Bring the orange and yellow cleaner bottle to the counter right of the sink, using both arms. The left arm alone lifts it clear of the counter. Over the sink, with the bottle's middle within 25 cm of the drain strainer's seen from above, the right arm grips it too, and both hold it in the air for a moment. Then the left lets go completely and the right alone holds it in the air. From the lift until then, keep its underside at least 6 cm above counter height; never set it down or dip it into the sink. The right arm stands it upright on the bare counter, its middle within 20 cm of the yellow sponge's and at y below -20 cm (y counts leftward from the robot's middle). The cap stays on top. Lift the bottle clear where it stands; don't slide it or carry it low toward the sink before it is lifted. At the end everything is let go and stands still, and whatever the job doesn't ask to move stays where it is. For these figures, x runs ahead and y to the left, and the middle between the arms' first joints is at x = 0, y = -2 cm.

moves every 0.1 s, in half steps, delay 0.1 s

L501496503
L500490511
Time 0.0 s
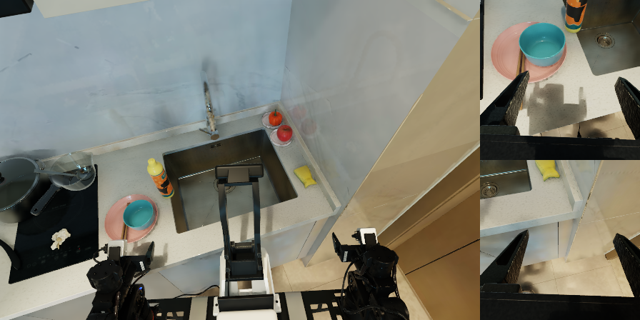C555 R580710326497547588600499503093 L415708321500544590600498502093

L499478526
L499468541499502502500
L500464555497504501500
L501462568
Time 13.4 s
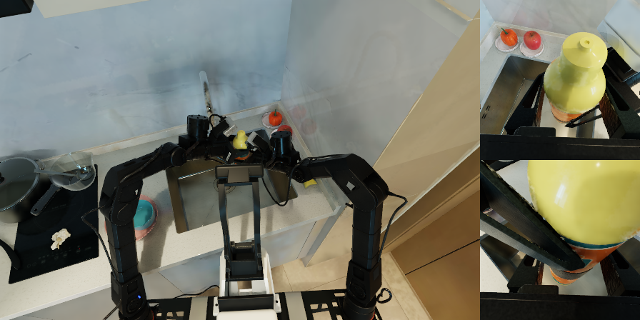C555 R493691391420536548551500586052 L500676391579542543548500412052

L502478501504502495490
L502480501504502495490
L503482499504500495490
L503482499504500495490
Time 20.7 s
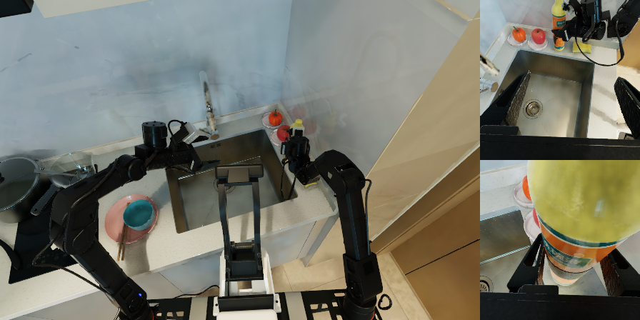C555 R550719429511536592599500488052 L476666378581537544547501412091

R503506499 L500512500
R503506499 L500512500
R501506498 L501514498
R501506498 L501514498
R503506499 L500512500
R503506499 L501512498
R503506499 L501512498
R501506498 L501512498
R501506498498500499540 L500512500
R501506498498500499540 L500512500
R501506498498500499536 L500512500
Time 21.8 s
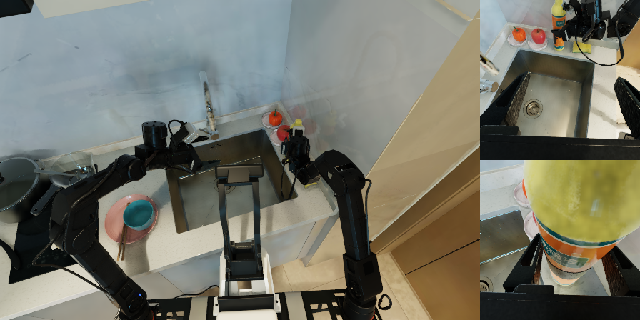C555 R550719430511536592599500488077 L476666378581537545548501412091

R501506498498500499515 L501512498
R501506498 L501512498
R501504498 L501512498
R498504499 L501514498
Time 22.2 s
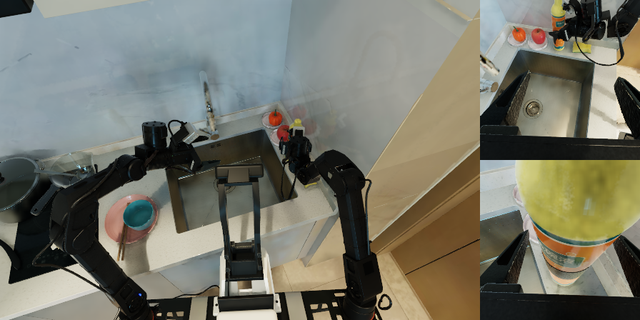C555 R551719430511536592599500488092 L476666378581537545547501412091

L501514498
R496478479497500501500 L500508500
R493454456496500500500 L500508500
R491424437496500500500 L500508500
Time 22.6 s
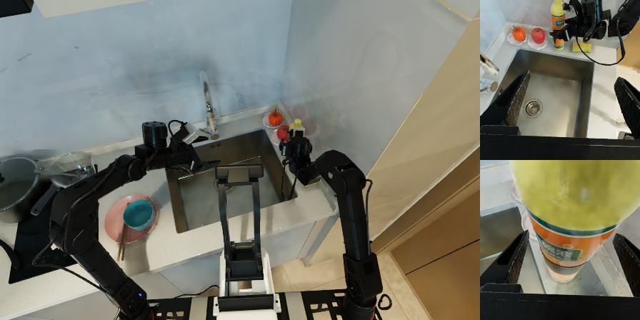C555 R551718426513539591599499487092 L476666378581538544547501412091

R486412428497498503500 L500508500
R487422431495498502500 L500508500
R488432438 L500508500
R492460464 L500506500
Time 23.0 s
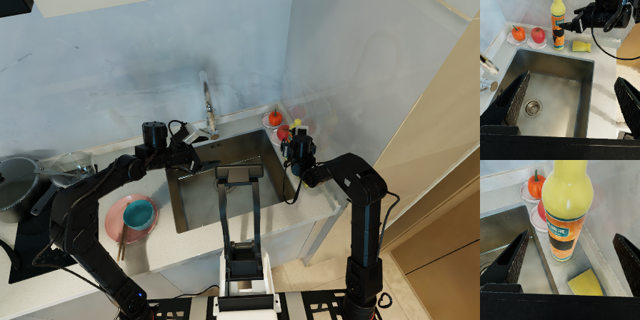C555 R549703414512541590599499487092 L476666377581538544547501412091

R494484484 L500504500
R498500495
R499502497
hold
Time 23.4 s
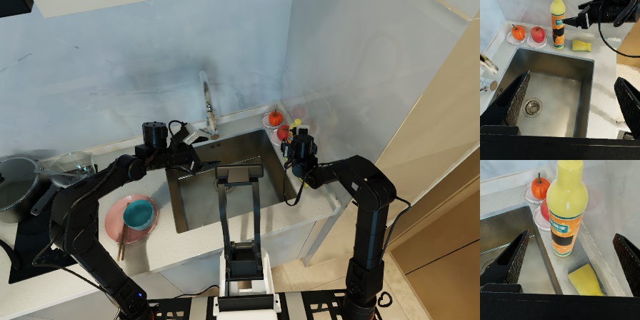C555 R549700412511541590599500488092 L476666377581538544547501412091

hold
hold
hold
hold
hold
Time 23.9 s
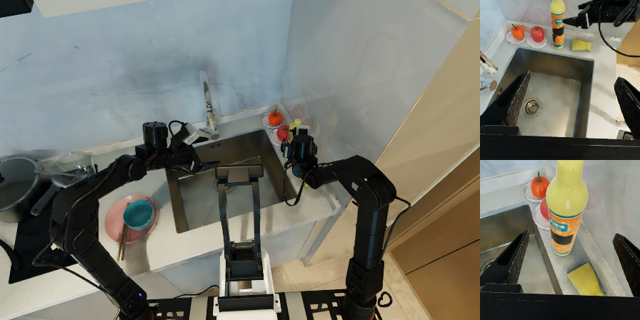C555 R549701412512542590599500487092 L476667377581539544547501412091

hold
hold
hold
hold
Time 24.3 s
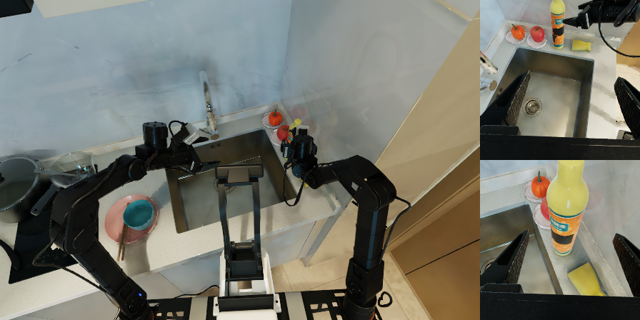C555 R549701412511542590599500488092 L476667377581539544547501412091

hold
hold
hold
hold
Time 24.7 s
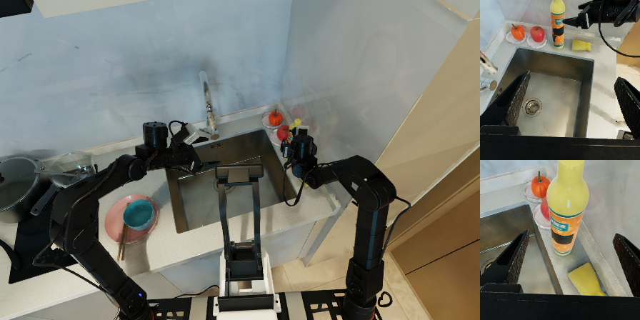C555 R549701412511542590599500488092 L476667377581539544547501412091

hold
hold
hold
hold
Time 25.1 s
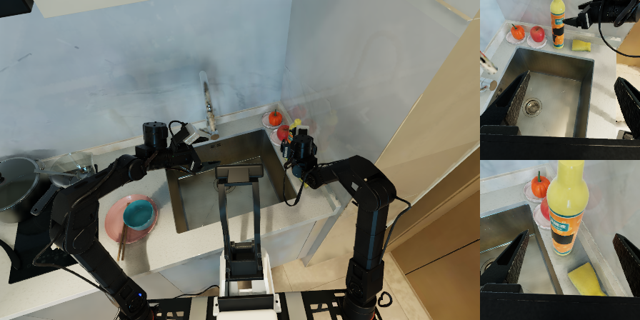C555 R549701412511542590599500488092 L476667377581539544547501412091

done
